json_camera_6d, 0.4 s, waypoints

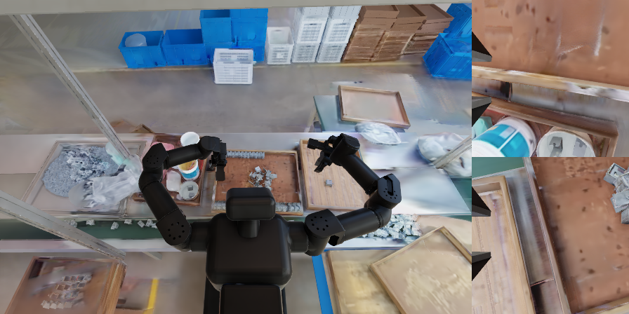R 450 57 1224, -20 60 78, 29 -72 63, 39. L -111 57 1283, -18 37 91, -98 -1 -19, 39. Camera 1274, -2 -56 -83
{"right": {"position": [0.450, 0.057, 1.224], "rotation": [-0.937, -0.349, 0.025, 0.286, -0.721, 0.631], "gripper": 0.039}, "left": {"position": [-0.111, 0.057, 1.283], "rotation": [0.061, 0.929, -0.366, -0.982, -0.009, -0.188], "gripper": 0.039}}

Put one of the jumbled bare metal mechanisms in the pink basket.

{"right": {"position": [0.450, 0.057, 1.224], "rotation": [-0.937, -0.349, 0.026, 0.286, -0.721, 0.632], "gripper": 0.038}, "left": {"position": [0.049, 0.061, 1.289], "rotation": [0.350, 0.879, -0.325, -0.934, 0.299, -0.198], "gripper": 0.039}}
